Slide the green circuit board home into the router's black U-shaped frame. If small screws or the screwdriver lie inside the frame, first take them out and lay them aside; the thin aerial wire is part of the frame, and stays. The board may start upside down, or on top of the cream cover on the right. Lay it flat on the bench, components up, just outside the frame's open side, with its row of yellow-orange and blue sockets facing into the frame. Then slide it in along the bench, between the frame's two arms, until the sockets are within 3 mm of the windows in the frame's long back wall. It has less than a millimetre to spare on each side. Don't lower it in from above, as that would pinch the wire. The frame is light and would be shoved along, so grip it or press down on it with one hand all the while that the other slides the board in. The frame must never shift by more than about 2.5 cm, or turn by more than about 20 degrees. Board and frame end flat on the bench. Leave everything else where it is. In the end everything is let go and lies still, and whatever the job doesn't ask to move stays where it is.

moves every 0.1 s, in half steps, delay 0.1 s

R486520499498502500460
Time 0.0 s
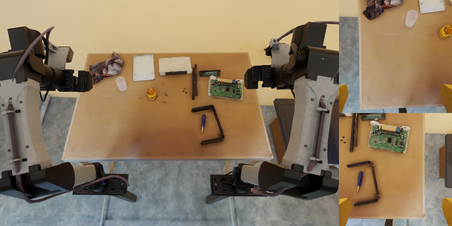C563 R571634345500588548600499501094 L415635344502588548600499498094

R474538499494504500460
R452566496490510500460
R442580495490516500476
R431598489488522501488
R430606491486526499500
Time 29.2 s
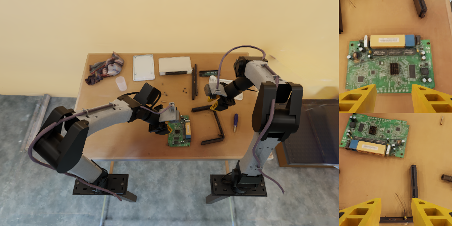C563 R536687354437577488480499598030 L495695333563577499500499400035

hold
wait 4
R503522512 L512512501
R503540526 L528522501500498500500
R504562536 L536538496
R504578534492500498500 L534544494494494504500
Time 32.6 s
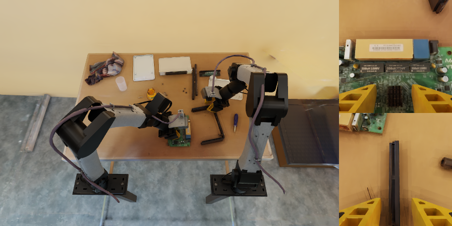C563 R536706363437577488480499598030 L503709333563578500502499400035

hold
hold
hold
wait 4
R500500502500500500470 L502500502500500498466
R500500500500500500470 L502500502500500498466
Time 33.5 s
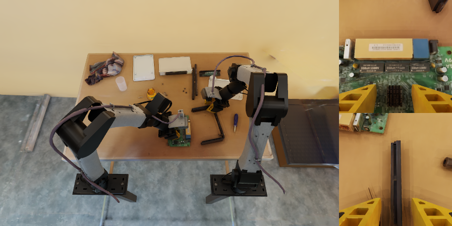C563 R536706363437577487480500598021 L503709333563578500502499400024

R500500500500500500490 L500500502500500498487
R500500500500500500490 L500500500500500498487
R500500500500500502490 L500500500500500498487
R500502500 L508498500
R500502502 L516496499500502500490
L524496501
L530496503
L534496504
L528498505
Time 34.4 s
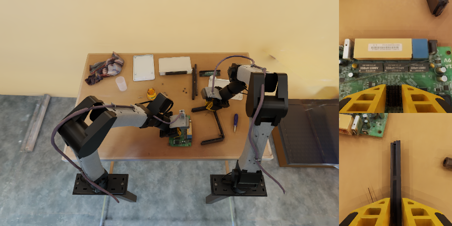C563 R536706363437577487480500598011 L505710333563578499500498400014

L528498507
L528500507
L530500507
L526500505
L520500505
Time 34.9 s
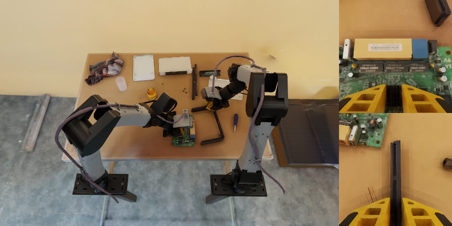C563 R536706363437576488481500598011 L509710333563577499500498400015

L516500505
L514502505
L512500505
L512500503
L512500503
L510500504
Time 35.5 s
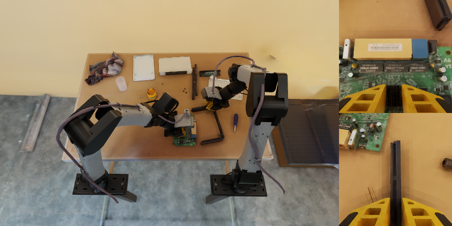C563 R536706363436576488481500598011 L510710333563578499500498400015

L506500504
hold
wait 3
L494500508
L491498514502502500490
L489498523
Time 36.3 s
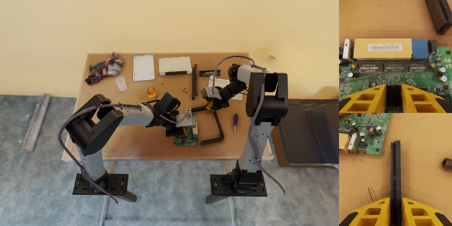C563 R536706363436576488481500598011 L511709334563578499500498400014

L485498525
L485498525502498500490
L485498525502494500490
L491498518502488500490
L495498516502482500490
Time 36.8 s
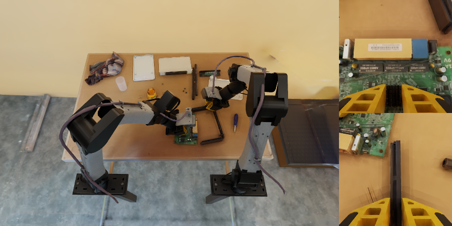C563 R536706363436576488481500598011 L511709335563578499500498400014

L499498514500476500490
L500498506500476500490
L504498502500474500490
R502502498 L504496502500474500490
L506498502500476502490
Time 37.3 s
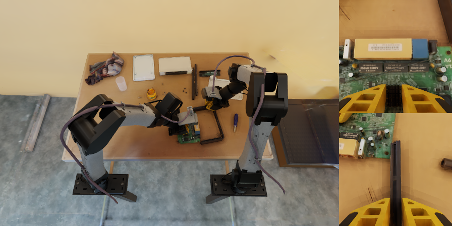C563 R536706363436576488481499598011 L513709336563577506511499401015

R502502498 L508498502500480502490
R502502498 L510498498500484502490
R502502498 L514500495500488500490
R502502498 L508498498500492500490
R502502498 L504500498
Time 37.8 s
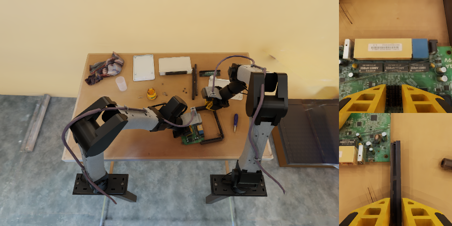C563 R536706363436576488481499598011 L517710336561578512520500402015

hold
hold
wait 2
L508496502
L516494505
L532492509
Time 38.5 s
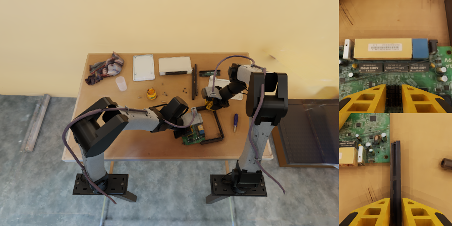C563 R536706363436576488481499598011 L518710336561578513522500402015

L542492510
L548492510
L551494512
L549494512
L547496512
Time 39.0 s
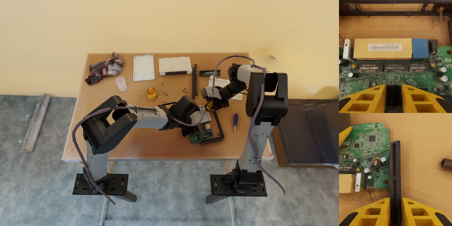C563 R536706363436576488480499598011 L527709338561578514522500402015

L540498508
L536498508
L530498507
L526500507
L522500505
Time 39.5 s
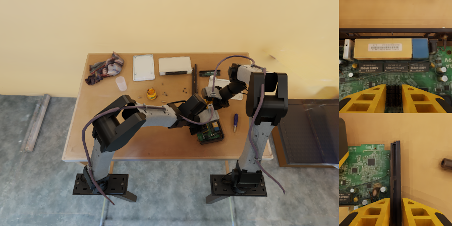C563 R536706363436576488480499598011 L535710340561578514522500402015

L520502503
L514502503
L514502501
L512502501
L510502502
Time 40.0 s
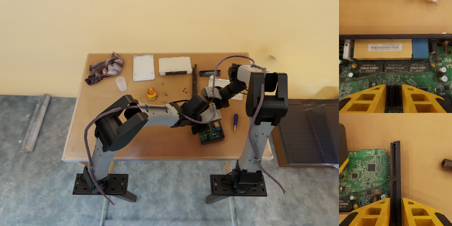C563 R536706363436576488479499598011 L536710340561578514522500402015

L510502502
L510502502
L510502502
L510502502
L510502502
L510502502
L510502502
L510502502
L510502502
R500498500498502500514 L510502502500502498518
R500498504500502500511 L510502502500502498518
R500496504500502498508 L510498502500502498514
R496488508 L504492502
R497474512508502504500 L504480504502500496500
R497462516512502503500 L506464504504500494500
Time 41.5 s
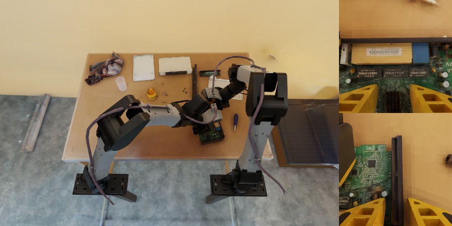C563 R536708363438578487479500598021 L537710340561578513522500402031

R497434522522502503500 L510438508507500488500
R497406528532502503500 L512408509511502483500
R511380530528502503500 L492382504511502485500
R523368529518502505500 L472360501509502488500
R534382535512500507500 L458366498507502488500
R544398544514500507500 L448390498506502492500
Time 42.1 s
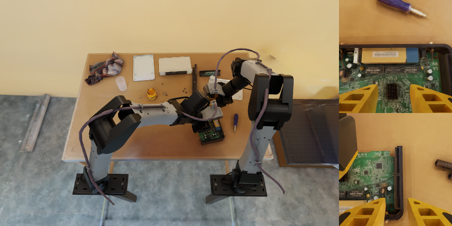C563 R539696363440579488479499598021 L535699339562577514522500402031

R530428537516500507500 L454434498504502496500
R511458530516500505500 L464466500
R499472518512498505500 L476482497
R497472518510500506500 L478484497
R497472518510500508500 L478482499
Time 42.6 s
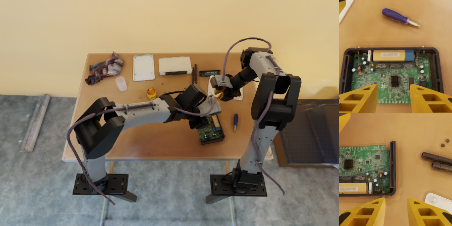C563 R544689366440579491479496598021 L532690339563576516522501403031

R495470518510500508500 L478482499
R495474514508500508500 L484482501
R494478510506502508500 L494482500
R496484506504502506500 L498492498
R498488504
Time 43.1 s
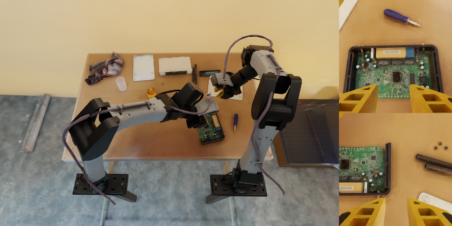C563 R544686368438578493479492597021 L530688339565575516521502402031

R498490502 L498504498
R498494500
R500496500
R500496500
hold
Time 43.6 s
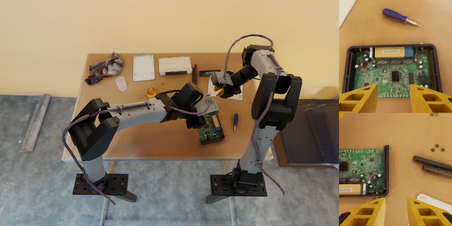C563 R543686368437578494480491598021 L530688339564575515521502402031

hold
hold
hold
hold
hold
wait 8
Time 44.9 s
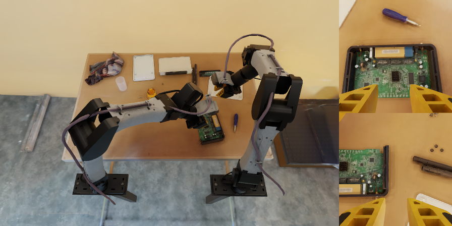C563 R543685368437578494480491597021 L530688339564575515521502402031

hold
hold
hold
hold
hold
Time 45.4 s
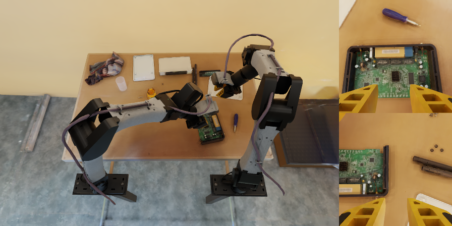C563 R543685368437578494480491597021 L530688339564575515521502402031

done
